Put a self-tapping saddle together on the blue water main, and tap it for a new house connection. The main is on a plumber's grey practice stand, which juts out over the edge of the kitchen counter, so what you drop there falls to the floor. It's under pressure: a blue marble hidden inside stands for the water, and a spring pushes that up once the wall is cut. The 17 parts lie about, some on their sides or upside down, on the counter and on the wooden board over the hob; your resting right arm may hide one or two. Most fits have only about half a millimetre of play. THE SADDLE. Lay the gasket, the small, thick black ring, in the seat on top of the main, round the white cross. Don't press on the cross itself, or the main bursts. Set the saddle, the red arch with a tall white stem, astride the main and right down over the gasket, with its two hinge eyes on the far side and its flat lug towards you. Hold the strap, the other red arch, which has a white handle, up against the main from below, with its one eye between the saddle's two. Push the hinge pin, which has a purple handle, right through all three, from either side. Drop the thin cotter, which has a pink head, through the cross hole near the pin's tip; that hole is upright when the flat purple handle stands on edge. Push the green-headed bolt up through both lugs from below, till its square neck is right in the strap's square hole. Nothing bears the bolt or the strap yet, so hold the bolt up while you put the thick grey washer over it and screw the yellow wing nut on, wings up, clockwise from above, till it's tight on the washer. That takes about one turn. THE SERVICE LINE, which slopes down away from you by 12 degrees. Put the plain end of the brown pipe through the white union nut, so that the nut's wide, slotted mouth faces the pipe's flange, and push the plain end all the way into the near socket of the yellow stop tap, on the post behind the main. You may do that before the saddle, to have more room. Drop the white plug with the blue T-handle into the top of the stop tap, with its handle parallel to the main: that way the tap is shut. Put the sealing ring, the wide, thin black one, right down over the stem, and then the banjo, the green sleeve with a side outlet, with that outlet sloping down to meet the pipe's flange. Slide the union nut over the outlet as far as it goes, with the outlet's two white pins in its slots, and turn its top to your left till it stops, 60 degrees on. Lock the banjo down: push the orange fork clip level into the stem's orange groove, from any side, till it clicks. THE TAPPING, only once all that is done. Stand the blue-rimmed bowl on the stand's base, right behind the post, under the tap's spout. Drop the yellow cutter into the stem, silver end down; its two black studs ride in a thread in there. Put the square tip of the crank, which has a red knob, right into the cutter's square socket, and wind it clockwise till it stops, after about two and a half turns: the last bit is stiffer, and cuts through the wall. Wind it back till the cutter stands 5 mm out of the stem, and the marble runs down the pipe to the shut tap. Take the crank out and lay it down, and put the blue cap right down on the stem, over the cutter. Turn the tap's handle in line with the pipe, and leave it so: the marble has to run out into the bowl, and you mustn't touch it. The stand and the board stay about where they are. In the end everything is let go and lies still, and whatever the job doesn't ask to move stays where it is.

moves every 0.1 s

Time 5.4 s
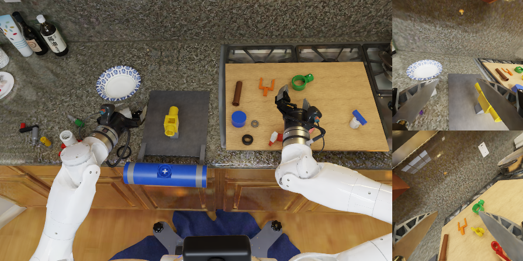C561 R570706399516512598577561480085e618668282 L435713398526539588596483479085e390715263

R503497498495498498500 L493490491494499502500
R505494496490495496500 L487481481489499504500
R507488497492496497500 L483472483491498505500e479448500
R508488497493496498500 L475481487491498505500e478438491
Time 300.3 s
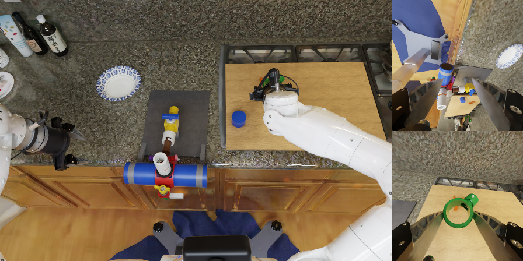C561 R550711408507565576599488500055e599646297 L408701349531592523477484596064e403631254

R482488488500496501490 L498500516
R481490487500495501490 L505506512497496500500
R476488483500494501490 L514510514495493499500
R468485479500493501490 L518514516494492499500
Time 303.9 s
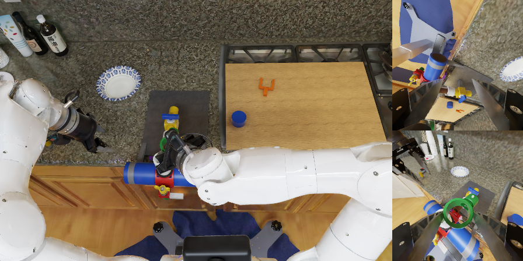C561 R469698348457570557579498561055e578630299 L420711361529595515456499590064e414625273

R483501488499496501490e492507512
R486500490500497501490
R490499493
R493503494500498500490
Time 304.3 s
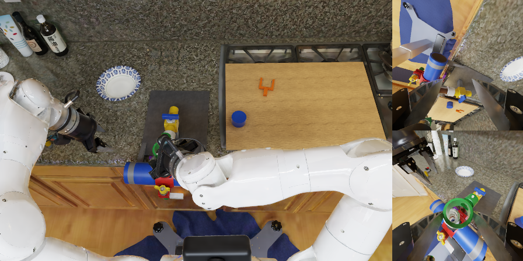C561 R464699345455570555577499564055e575632302 L420711361529595515456499590064e414625273

R494504495e498510511
R495505495e498512513
R494505494
R494504495500498500490
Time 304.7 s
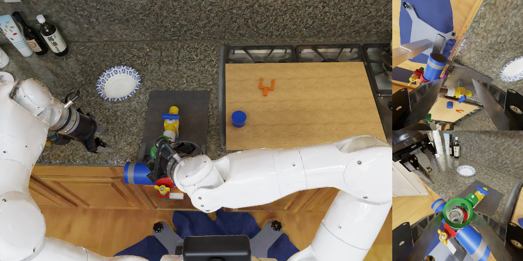C561 R463700343454570555576499565055e574635305 L420711361529595515456499590064e414625273

R495504496
R497503497e499507506
R499502498e500506506
R499500498
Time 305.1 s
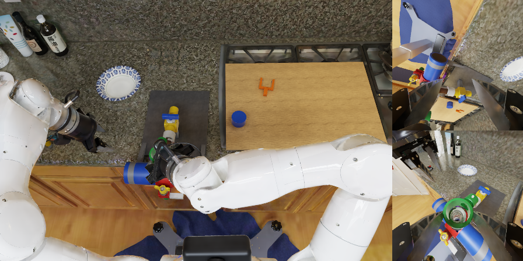C561 R462702343454570554575499566055e573636307 L420711361529595515456499590064e414625273

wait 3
R499499500
R498498500499499501490
hold
hold
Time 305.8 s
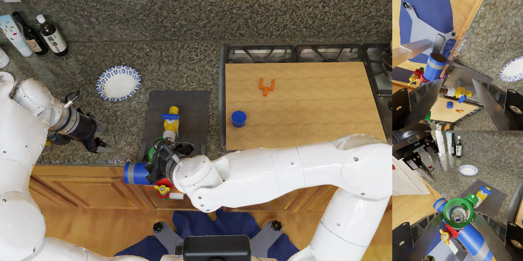C561 R461701342453571553575500566055e574637307 L420711361529595515456499590064e414625273

hold
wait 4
R500503500
R500506500
R501507500
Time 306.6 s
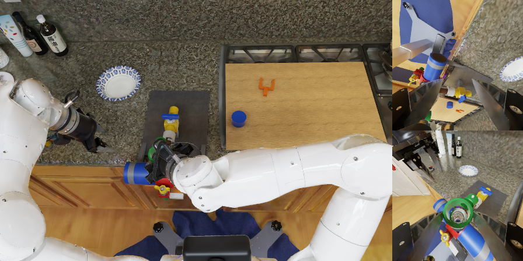C561 R461702343452570553575500566055e574637307 L420711361529595515456499590064e414625273

R501508500
R500508500e499510509
R501508499e499512510
R500507497
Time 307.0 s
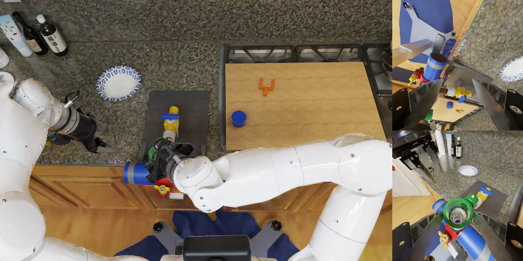C561 R461703343452569554575500566055e574640309 L420711361529595515456499590064e414625273

R501507497
R501506497
R502506497
R502506497
R501506497
R501506497
R501506497
R501506497
R501506497
R501506497
R501506497
R501506497
R501504497
R501501498
R501501498
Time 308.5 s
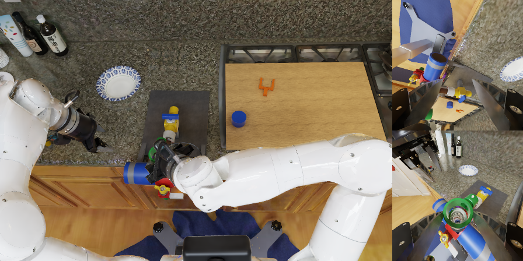C561 R461703343452570553575500566055e574640310 L420711361529595515456499590064e414625273

R501501499
R502502499e501507505
R503502498e502509505
R503502496
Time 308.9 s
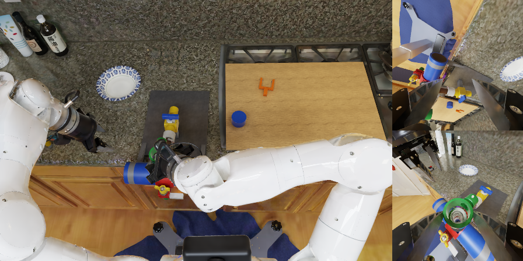C561 R461703343452570553575500566055e574642311 L420711361529595515456499590064e414625273

R502502495
R499502497
R498501498
R498501500e496507506
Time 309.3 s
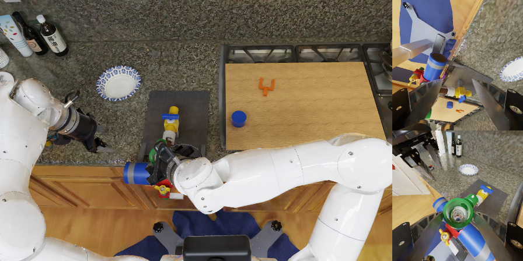C561 R461703342453570553575500566055e574642311 L420711361529595515456499590064e414625273

R498501502e497508507
R499500502
R501498503
R502498502
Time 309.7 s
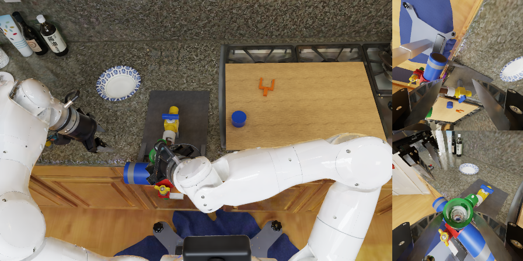C561 R461704343453571553575500567055e574644313 L420711361529595515456499590064e414625273

R503498501
R502499499
R501499498e500507504
R499500499e498508506
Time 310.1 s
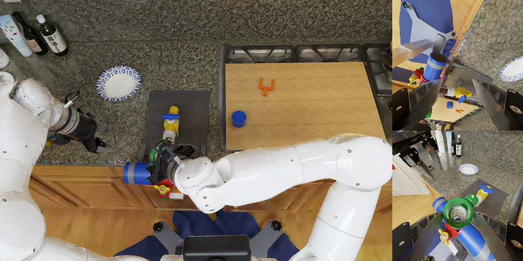C561 R462704342453570553575500566055e574646313 L420711361529595515456499590064e414625273

R498503500
R498503501
R500501501
hold
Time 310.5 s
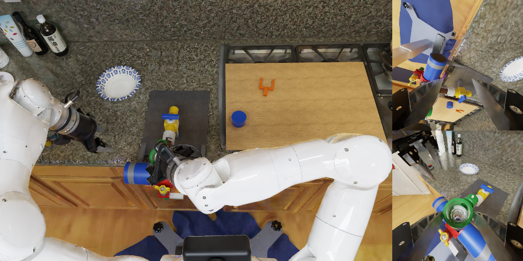C561 R461705342453570553575500566055e574647314 L420711361529595515456499590064e414625273

hold
R500501501501501501490
R500504501503501502490
R501507500
R501508500
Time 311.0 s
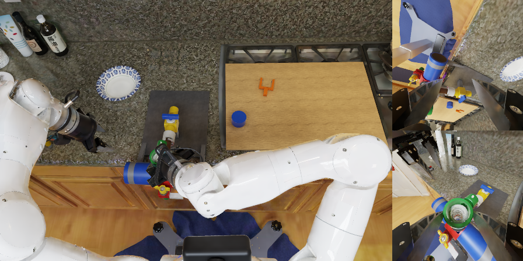C561 R461706342452568555575500566055e574648315 L420711361529595515456499590064e414625273

R501505500
R500502500
hold
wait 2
R500506500
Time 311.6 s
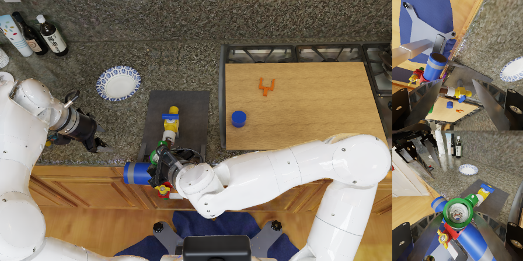C561 R461707343452568555575500566055e574648315 L420711361529595515456499590064e414625273

R500511500
R501516499
R501517499
R500517499
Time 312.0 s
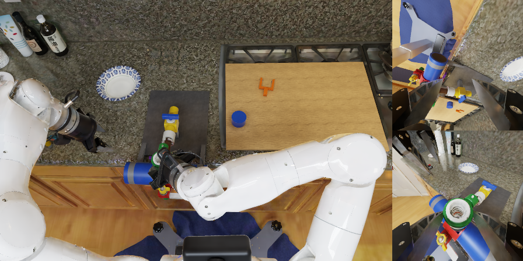C561 R461713343452568555575500566055e573650316 L420711361529595515456499590064e414625273

R500516499
R500515499
R501515499
R501514499
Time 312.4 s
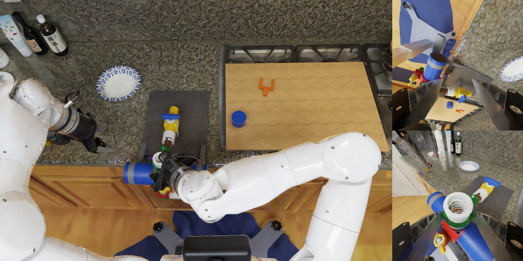C561 R461718343452568555575500566055e572652318 L420711361529595515456499590064e414625273

R501515499
R500511499
R500506499
R500505499
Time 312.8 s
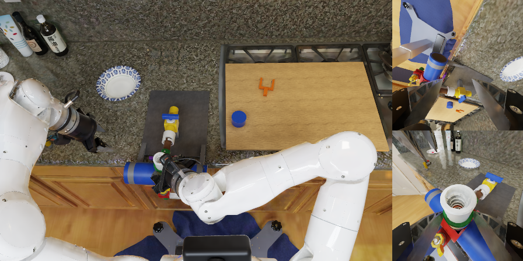C561 R461722343452568555575500566055e572654318 L420711361529595515456499590064e414625273

R500507499
R500509499
R500508499e497498500
R500505499e498496499
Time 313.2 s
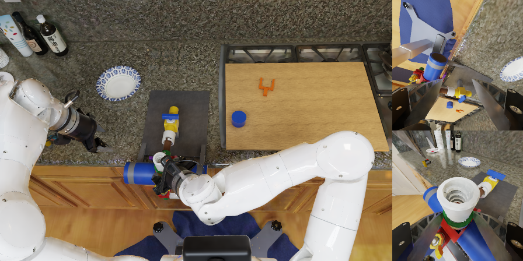C561 R461724343452568555575500566055e571654319 L420711361529595515456499590064e414625273

hold
hold
hold
hold
R501501499499500500514
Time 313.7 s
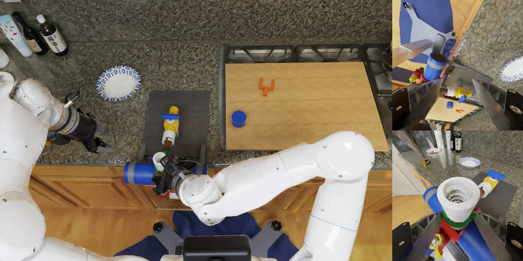C561 R461724343452568555575500566056e571654319 L420711361529595515456499590064e414625273

R501501499499500500508
R500501500500500500506
R500499501
hold
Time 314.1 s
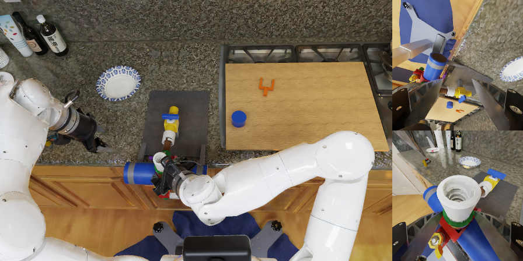C561 R461725342452568555575500566063e571653318 L420711361529595515456499590064e414625273

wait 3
R503495497
R505491494
R510482488
R515476484
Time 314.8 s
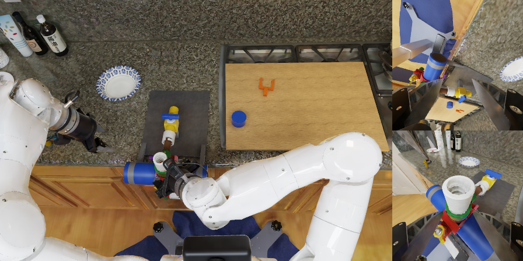C561 R465721338452569555575500566063e574652317 L420711361529595515456499590064e414625273

R509483490
R502493498
hold
hold
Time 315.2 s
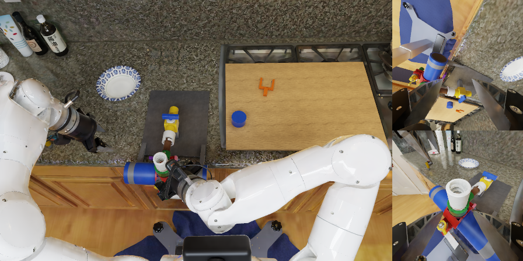C561 R466718337452568555575500566063e576650315 L420711361529595515456499590064e414625273

R515500497498500494500 L499495499500505502488
R530502494496500489500 L497490498499510504488
R532499497496501489500 L497488500499511505493
R533500497496501489500 L500491501500512505500
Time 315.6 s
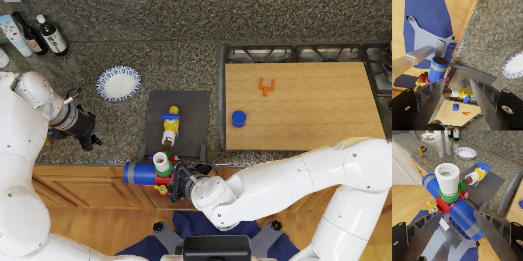C561 R477720334463578551575493566063e580648312 L419708360525596510469498595053e416624276

R535499497496501489500 L503492501500513505500
R533499497497501489500 L504493500499512505500
R532498499497501490500 L507495501500512505500
R534497501497501491500 L510497502500512505500
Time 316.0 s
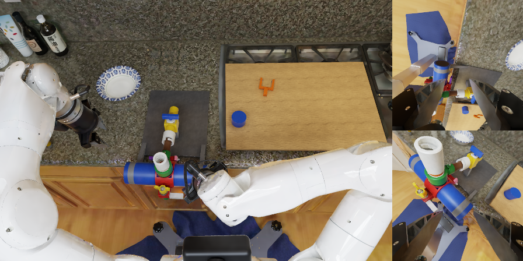C561 R491720333476585546573484567063e585644307 L420706360519598506486497599052e419623278

R533496503498502492500e514485479 L511498501499511504500
R533495505498503493500e514482475 L512500502499512505500
R535493508499503493500 L513500502499513505500e518495509
R533492509499504495500 L514500502499512505500e519495508
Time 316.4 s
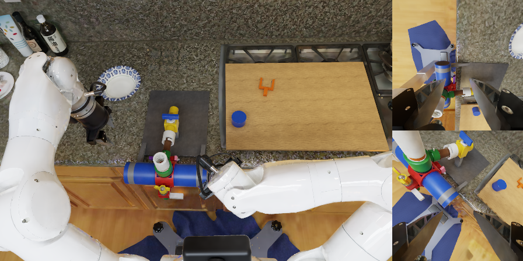C561 R504719334486589544572479566063e591637296 L426705361513599502504498600052e425622282

R534490512500505496500e507471455 L511501501499511505500
R537489515500505495500 L513502501499512505500
R534490514499504496500 L516502502499512505500
R532488515500505498500 L516502502499512504500
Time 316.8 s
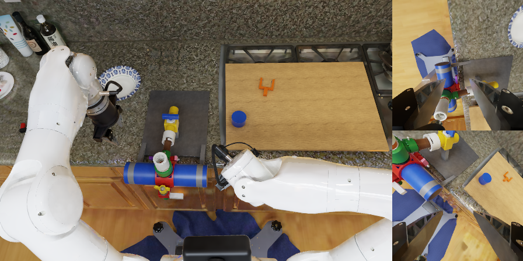C561 R518715339495590544574474562063e595631284 L431706362506600499520500598052e430621285

R531487516501505499500e513499477 L515502502499512504500
R531487516501505499500e510496474 L515502501499512505500e520496505
R521491511501504499500 L510501501500507503500e518496503
R521492511501504501500 L508502501499506503500
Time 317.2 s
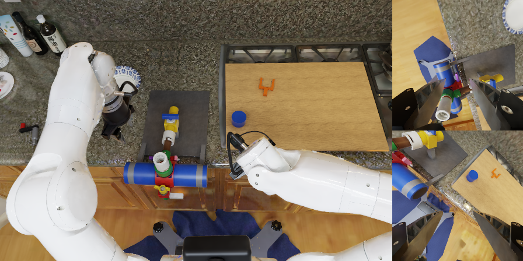C561 R528711344499589546577472557063e599631277 L436706363501600498533502594052e436620286

R527490513501504501500 L509503501499509504500
R532487517501506501500e508500478 L515502502499512505500
R520491512500504501500e498491479 L510501501500508503500
R523492512501504501500 L510502501499508503500
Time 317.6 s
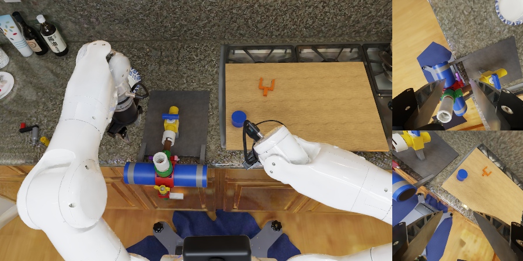C561 R538707350500589546580472553063e602632271 L440707363495600497545505589052e441620288

R529493514501505501500 L512502501499510504500e519498503
R533491517502506503500e510507486 L517502502499512505500e523498503
R520493511501504502500e502498486 L508501501500507503500
R522494510501505502500 L508502501500507503500
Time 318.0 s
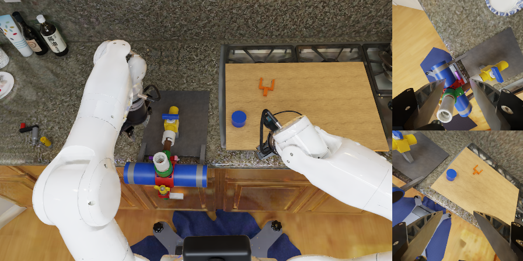C561 R548704355501588548584473547063e606634266 L444708364489599497556508583052e447619289

R528495514502506504500 L511502502499510504500
R533494518503507505500 L517502502499512504500
R521496511501505504500e502501489 L510501501499507503500e517500501
R521497510501505505500e503503489 L510501501500507503500e519500500
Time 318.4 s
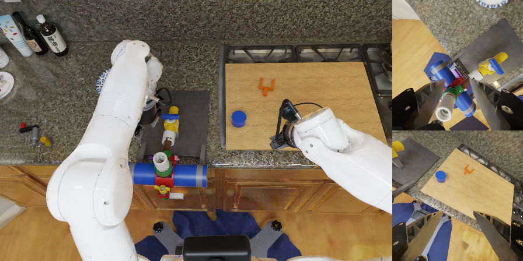C561 R558702360500586550588477540063e609638263 L450709365484599498566512574052e452620290

R529497514503507506500 L509501503500509505500
R534497517503508507500 L513502502499511505500
R521498510501505505500e504504492 L510502502499508503500
R522499510502506506500 L510502502500508503500
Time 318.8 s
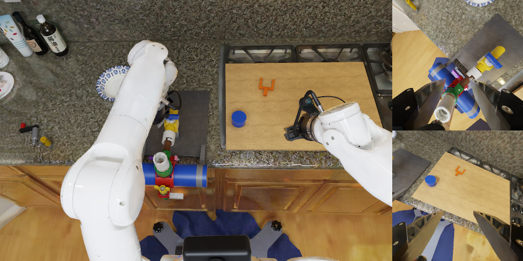C561 R568701366498585553593482532063e613642260 L453709366478597500573517566052e458620290

R529499514503507508500 L511501503500510504500
R534500517504509510500e510515491 L516502501499512504500
R521500510502506507500e501501492 L510502501499507502500e512501499
R523500510502506506500 L510503501499507503500e511501499
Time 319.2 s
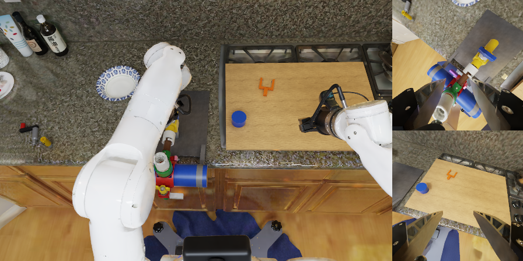C561 R579701371494582557597491523063e615646257 L458710366473596502580521555052e462620290

R529498514503507507500 L508502503500510505500
R534499517503508510500e504507495 L514503503500512504500
R520500510502505507500e496493494 L509502500499507502500
R512500503501503501500 L510503501499510504500
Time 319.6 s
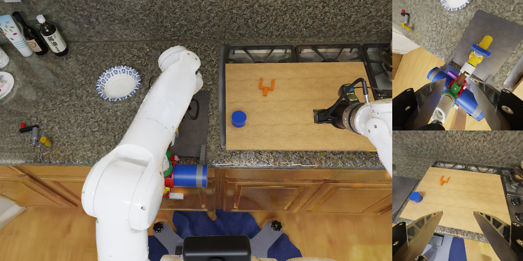C561 R588700376491579561599500514063e616647255 L461711368468595506586526544052e466621290

R502500500 L514505503499515506500
Re491484497 L519508502498518507500e501502503
Re487479496 L516508502499518507500e495502505
R504501498 L517512501498518506500
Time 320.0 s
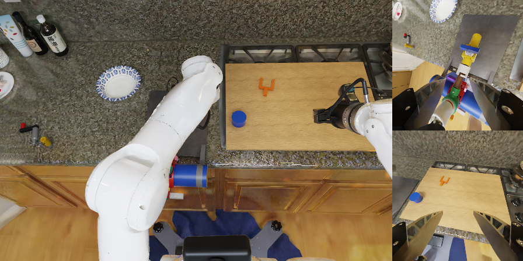C561 R588700376491579561599500514063e613642254 L466713370460591513590536522052e466621290

R503501499 L514514501498518506500
Re489485498 L505515501498517507500e489502507
Re486481498 L501515499498514506500e482502509
R503501499 L502515498498511503500
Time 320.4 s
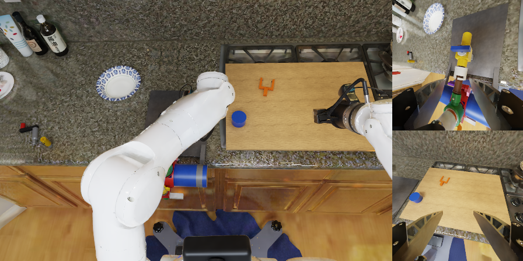C561 R588700376491579561599500514063e610638253 L467718371456587521589545501052e464622292

R502501499 L502512499498509502500
L499509499499507503500
Re488486499 L500508499499507503500
Re485483499 L500508500499507502500e487503507
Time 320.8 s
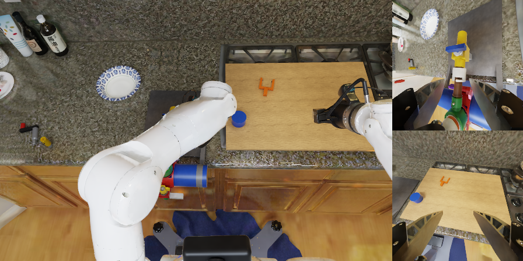C561 R588700376491579561599500515063e608635253 L467721371454585525587549491052e462622293

R503501499 L499508500499507502500e485504509
R501502499 L500508499499505501500
L502504498
Re495494500
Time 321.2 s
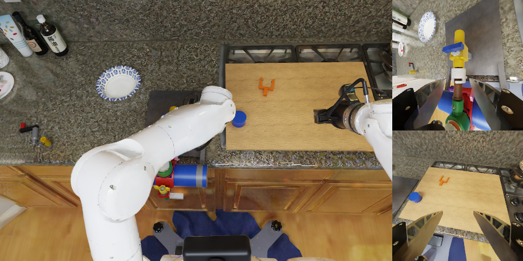C561 R588700376491579561599500514063e606633253 L467723371454585527585550486052e458623295

Re495494500
hold
hold
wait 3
L497506502
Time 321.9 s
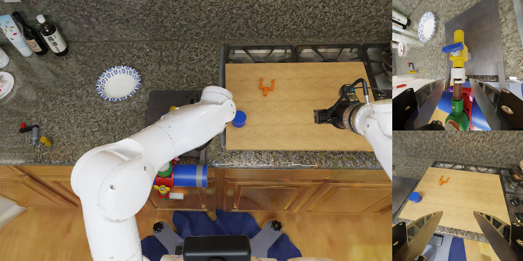C561 R588700376492579561599500514063e605632253 L467724372455585527586550486052e458623295

L495511504
L496511503
L496509503
L496508503
